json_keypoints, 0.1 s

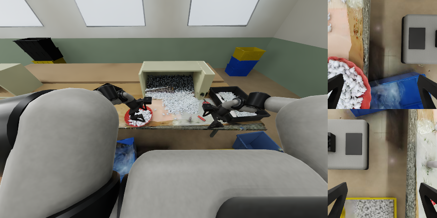R 393 -204 219, -1 45 -89, 100 1 0, 89. L 433 181 237, 1 -45 -89, -100 0 -1, 90. Base. Camera 60 59 678, 69 0 -72, 0 -100 0
{"right": {"points": [394.2, -258.6, 326.3, 338.8, -204.4, 219.6, 448.2, -203.7, 219.2]}, "left": {"points": [431.2, 235.4, 344.1, 378.1, 181.0, 236.3, 487.6, 181.4, 237.8]}, "base": [0.0, 0.0, 0.000]}

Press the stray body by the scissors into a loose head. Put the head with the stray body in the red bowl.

{"right": {"points": [394.3, -258.7, 326.4, 338.9, -204.5, 219.7, 448.3, -203.8, 219.3]}, "left": {"points": [431.2, 235.4, 344.1, 378.2, 181.0, 236.2, 487.5, 181.4, 237.7]}, "base": [9.6, -2.0, 0.000]}
